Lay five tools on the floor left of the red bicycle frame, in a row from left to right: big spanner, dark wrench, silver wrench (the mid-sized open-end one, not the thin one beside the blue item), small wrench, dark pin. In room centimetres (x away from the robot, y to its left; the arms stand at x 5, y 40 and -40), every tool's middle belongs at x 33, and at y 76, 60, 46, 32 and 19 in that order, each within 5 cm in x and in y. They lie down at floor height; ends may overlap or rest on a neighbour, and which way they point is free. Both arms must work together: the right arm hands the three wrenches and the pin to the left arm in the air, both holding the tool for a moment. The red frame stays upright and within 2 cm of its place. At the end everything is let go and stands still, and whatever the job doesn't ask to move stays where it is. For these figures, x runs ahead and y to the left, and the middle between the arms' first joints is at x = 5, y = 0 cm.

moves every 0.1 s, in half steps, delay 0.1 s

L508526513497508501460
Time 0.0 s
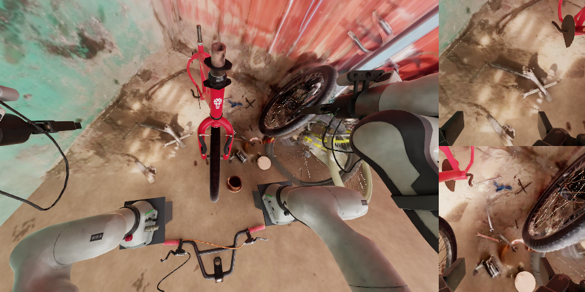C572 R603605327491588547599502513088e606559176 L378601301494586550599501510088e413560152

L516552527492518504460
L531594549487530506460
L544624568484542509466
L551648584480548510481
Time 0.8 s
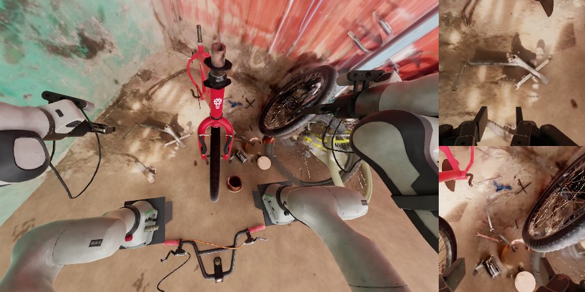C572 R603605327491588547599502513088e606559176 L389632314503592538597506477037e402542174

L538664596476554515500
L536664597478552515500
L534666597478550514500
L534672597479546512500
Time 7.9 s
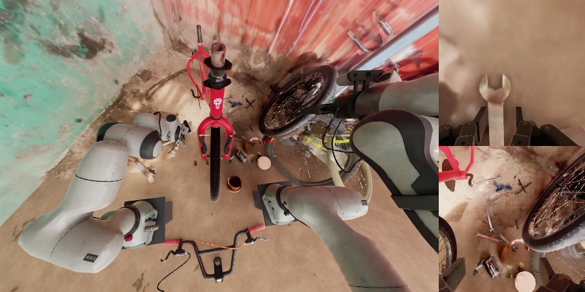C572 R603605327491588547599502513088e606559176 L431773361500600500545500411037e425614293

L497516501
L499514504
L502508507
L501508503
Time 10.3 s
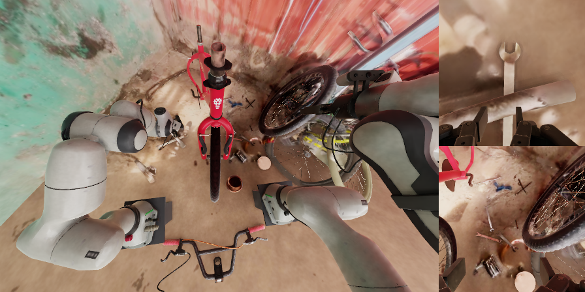C572 R603605327491588547599502513088e606559176 L418754358499600498549499413037e417594292

L414478436503506497500
L429472443503506497500
L460468458503506497500
L485464471503506497500
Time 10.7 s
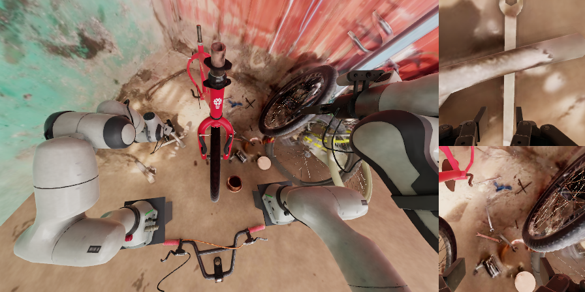C572 R603605327491588547599502513088e606559176 L404756351499600498548499412037e409593293

L504462482503506499500
L511462487503506499500
L511464487504506499500
L507466486
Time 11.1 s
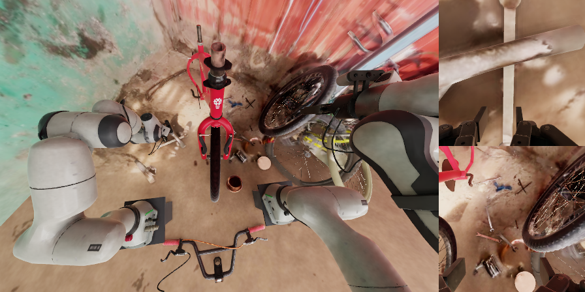C572 R603605327491588547599502513088e606559176 L401756350500600498548498412037e406592293

L504470482
L502480477
L499490478
L499500485
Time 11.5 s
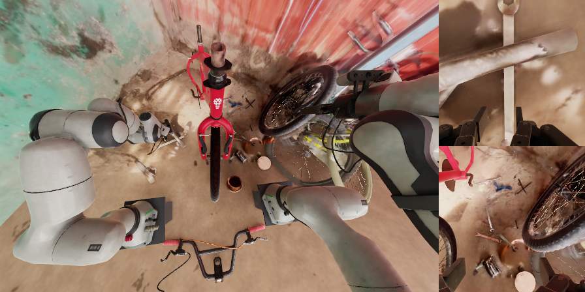C572 R603605327491588547599502513088e606559176 L402751349500600500546500411037e407587292

L499506491
L500508500
L501508504
L500508506
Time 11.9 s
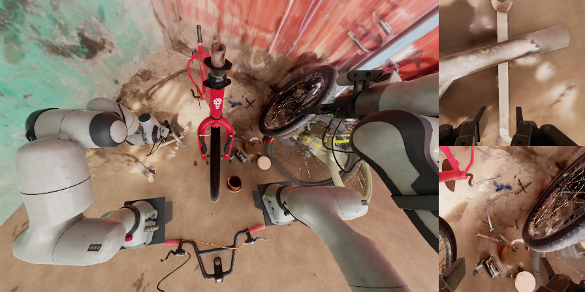C572 R603605327491588547599502513088e606559176 L402751347500600500545500411037e407586291

L500506506
L497508508
L497508508
L497508508
L497506508
L498506506
L498506506
L499504504
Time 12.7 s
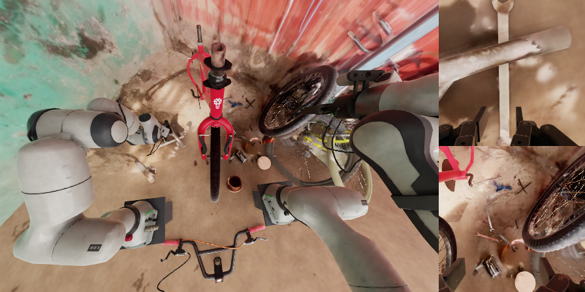C572 R603605327491588547599502513088e606559176 L402751348500600500546500411037e407587291

hold
hold
hold
hold
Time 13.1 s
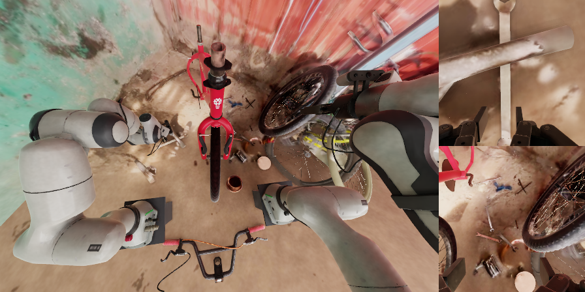C572 R603605327491588547599502513088e606559176 L402752348500600500546500411037e407588292

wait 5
L499510502
L499524508
L500548511
L502570513
L500592511
L500604511
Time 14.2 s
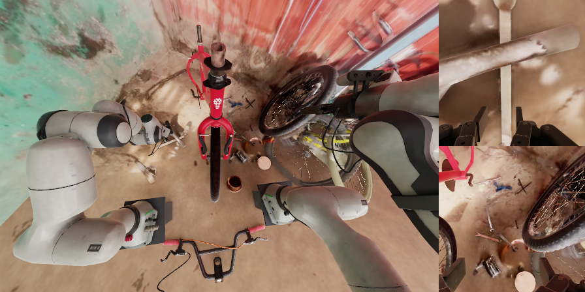C572 R603605327491588547599502513088e606559176 L402757349500600500546500411037e407592293

L502596511
L502582513
L504560514
L504542514
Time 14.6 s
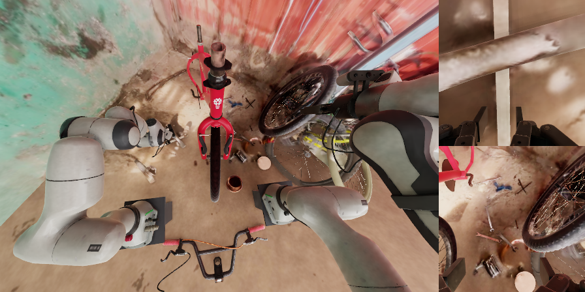C572 R603605327491588547599502513088e606559176 L402769348499600499545499411037e407603295

L504526512
L503518510
L504514506
L503512503
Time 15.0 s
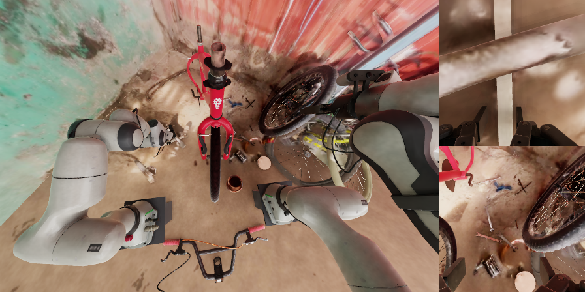C572 R603605327491588547599502513088e606559176 L402773350499600499545500411037e407608295

L504510501
L503508499
L503508497
L503506497
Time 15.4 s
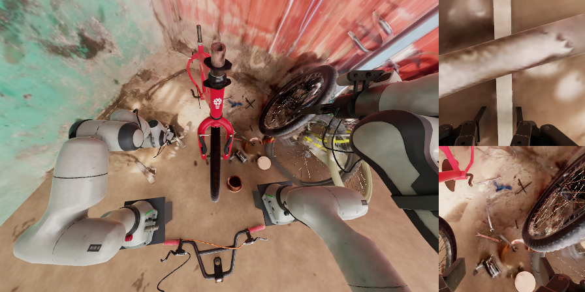C572 R603605327491588547599502513088e606559176 L402774349499600499545500411037e407609295

L503506497
L504504495
L504504495
L504504495
L504504495
L504504495
L505504493
L505504493
L505504493
L505504493
L505504493
L505504493
L505504493
L505504493
L505504493
L505504493
L505504493
R496516505498496499460 L505504493499498497463
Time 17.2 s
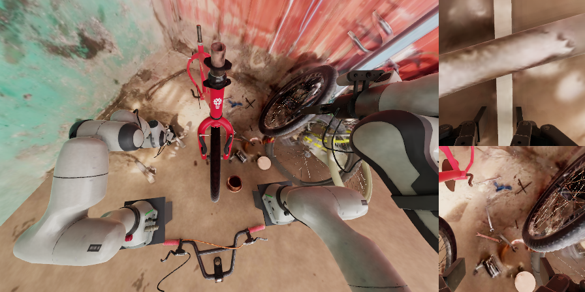C572 R603605327491588547599502513088e606559176 L402774349499600500545500411038e407609295

R492534512495492496460 L505504493499498497463
R486558521491486495460 L505504493499498497464
R481576529488482492467 L500506494499498497479
R477594541486476491482 L500506494499498497483
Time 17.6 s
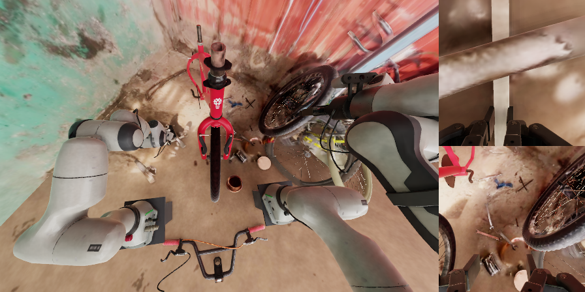C572 R602609327491589545599501516053e606557178 L402774349500600500546500411018e407609295

R475606546483474488493 L500504494498498499483
R474616550481472487500 L477498486498498499483
R474620550479470486500 L455494478
R475622553479470486500 L428492468
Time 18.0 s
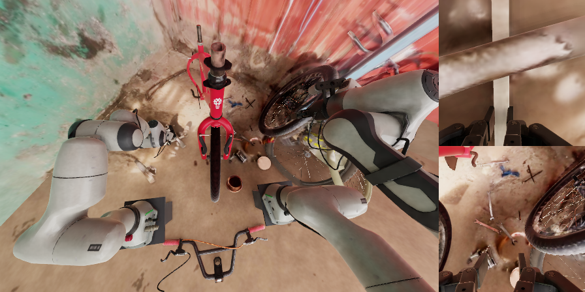C572 R599622332491592539597499526040e608548187 L402774349500600500546500411018e407609295

R475622553479470486500 L405492458
R500500500500500500500 L500500500500500500490
R500500500500500500500 L500500500
R505472493506504502500 L513500505
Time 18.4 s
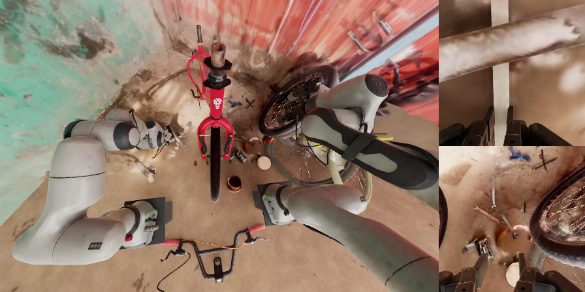C572 R595639337492595529593497537040e609537205 L399774349500600501548501412018e404608295

R505476487 L518500509
R503484484 L518500509
R503492484 L518500509
R503494484 L516500508
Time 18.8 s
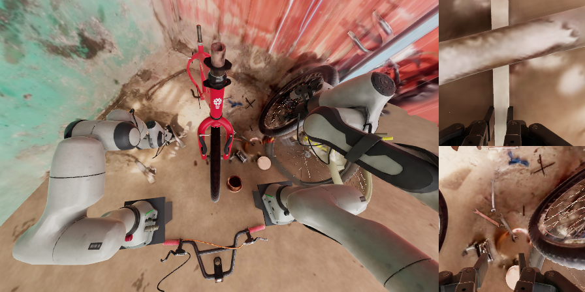C572 R595637337491595531593497536040e610538204 L399774349500600501548501412018e404608295

R505496487 L513500507
R504494489 L508500507
R503494491 L504500506
R502496494 L499502504
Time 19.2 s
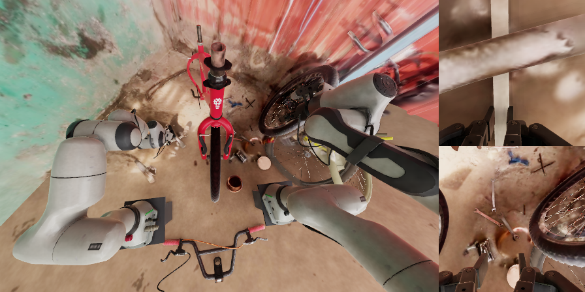C572 R595636336491595531593497536040e610539202 L402774349500600501547501412018e405608295

L495502502
L494502500
L492502499
R501502503 L492500499
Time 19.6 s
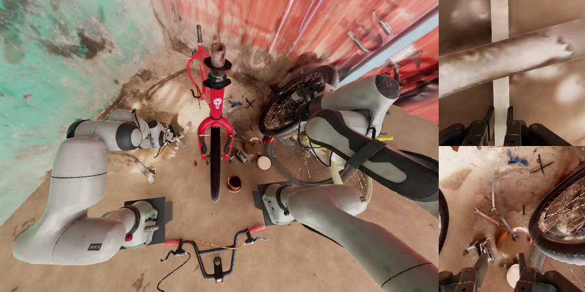C572 R596636335491595531593497535040e610540200 L402774350501600501547501412018e406609295

R501502503 L492500499
R501502503 L492500499
R497518509496496499500 L471498492
R495534515495492496500 L451494483
R489558524491488495500 L427494472
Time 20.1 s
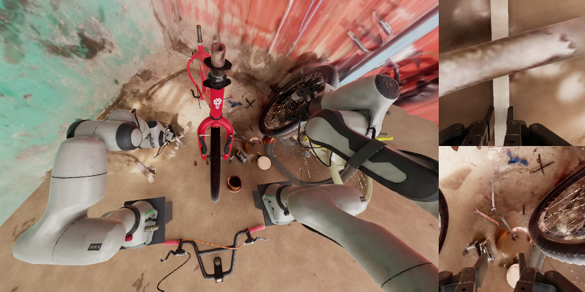C572 R596636335491595531593497536040e610539201 L401774350500600501547501412018e405609295

R484576533489484494500 L411492462
R478598545488478492500 L402492453
R500500500500500500500 L500500500500500500490
R500500500500500500500 L500500500
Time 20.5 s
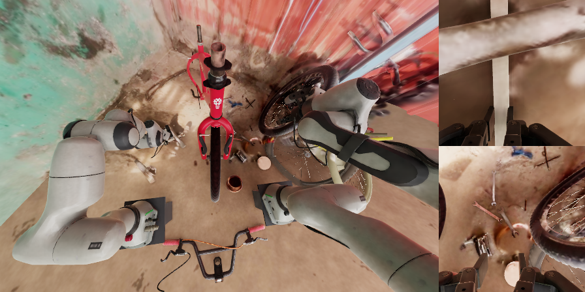C572 R595645336493596526591496540040e610536208 L395774349499600500549501413018e403609295

R503476497 L514500503
R501478496 L506500500
R502486494 L506500500
R502494494 L506500500
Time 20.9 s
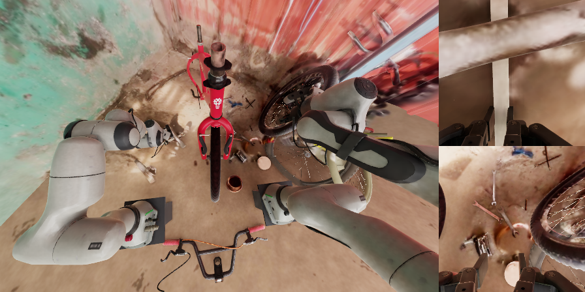C572 R594644337492596527592496540040e610536209 L396774350499600500549501413018e403609295

R504498495 L506500500
R503498497 L504500499
R503498497 L504500499
R501496498 L504500499
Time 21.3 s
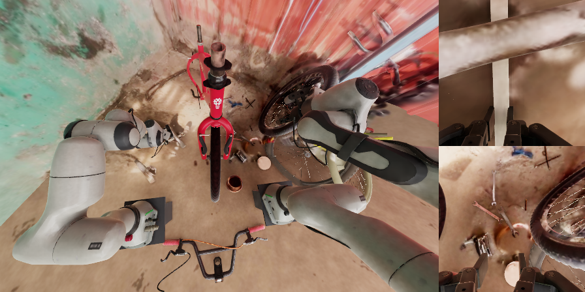C572 R595644336492596527592496540040e610536208 L396774350499600500549501413018e403609295

L504500499
L504500499
hold
hold
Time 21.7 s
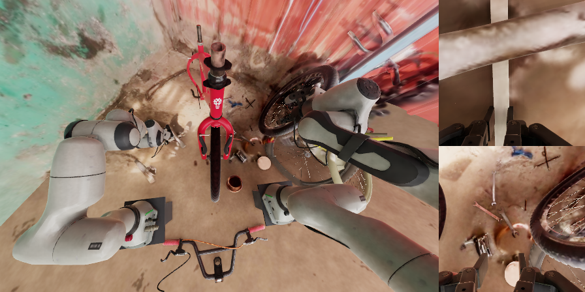C572 R595643336492596527592496540040e610536208 L396774350499600500549501413018e404609295

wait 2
R498514506498498499500 L501494498
R497524509497496497500 L501486498500502500490
R492542516495492496500 L499484497499504497490
R489556524493488495500 L495482496
R484572535491486495500 L487482493499506497490
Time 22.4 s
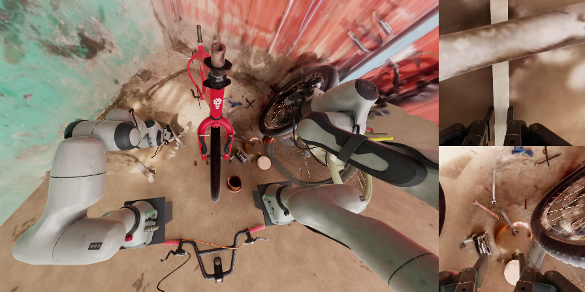C572 R595644335493596527591496540040e610536208 L396774350499600500549501413018e404609295

R481584542489482494500 L482482491499506497490
R476594549487480493500 L470482487499506497490
R476600557488478492500 L461484484499506497490
R476604562488478492500 L450484480499506497490
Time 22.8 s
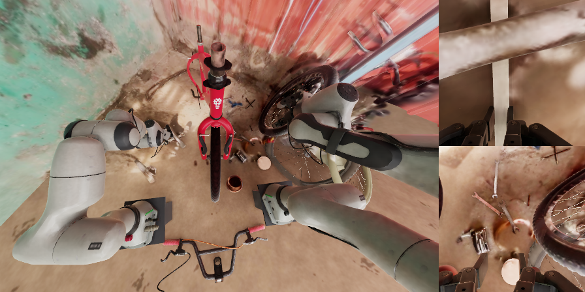C572 R593655337494597522588495547040e608533221 L395774350499600500548501412018e403609295

R477606564486478493500 L441484475
R478610562486480493500 L432484470
R500500500500500500500 L500500500500500500490
R500500500500500500500 L500500500
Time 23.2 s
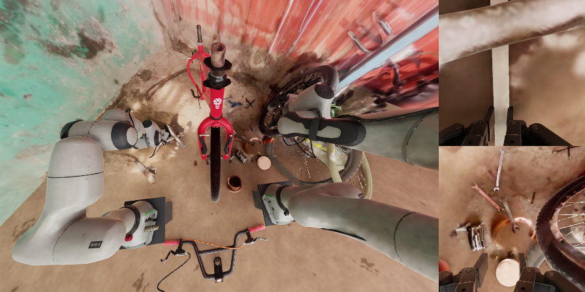C572 R591667342497599515583494555040e605530238 L392774349499600500548501412018e401609295

R501478492 L510498501
R499480491 L508498501
R499490491 L504498501
R501498492
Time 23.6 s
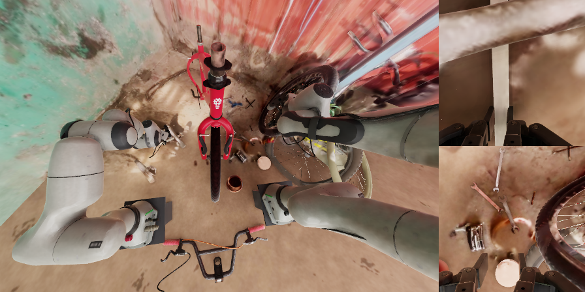C572 R591666342497599516583494555040e605530239 L392774349499600500548501412018e401609295

R502502494
R501504496
hold
hold
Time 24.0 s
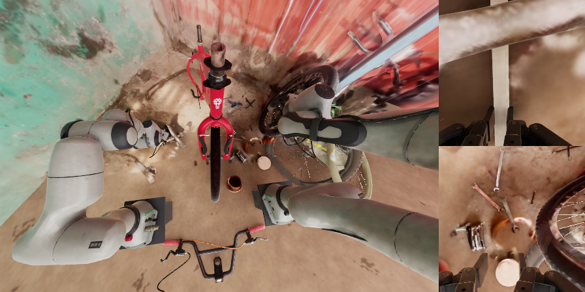C572 R591666341497599516583494555040e605530238 L392774349499600500548501412018e401609295

hold
hold
hold
L498492499499504497490
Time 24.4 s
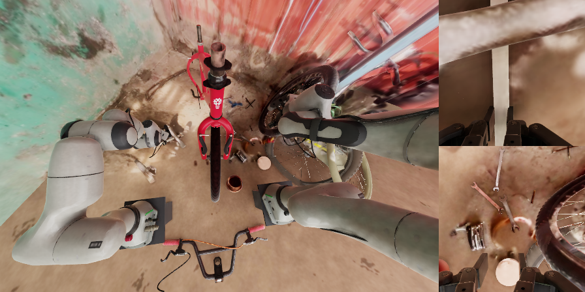C572 R592666341497599516584494555040e605530238 L392774350499600500548501412018e401609295

L498486499499506497490
L498482499499504497490
L498478499
L498478499
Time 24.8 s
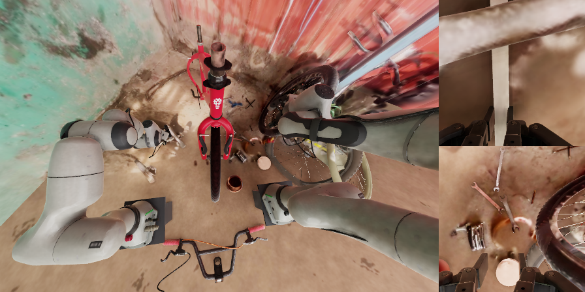C572 R591666341496599516584494555040e606530238 L392774350499600500547501412018e401609295

L498478499
L498480499
L498480499
L499482497
L500484494
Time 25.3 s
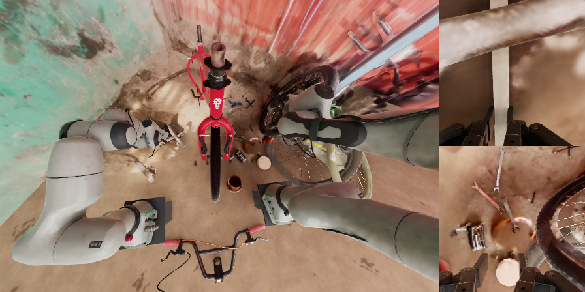C572 R591666341496599516584494555040e606530238 L392773350499600501547501412018e401608295

L501490490
L502494488
L505496493
L504496499
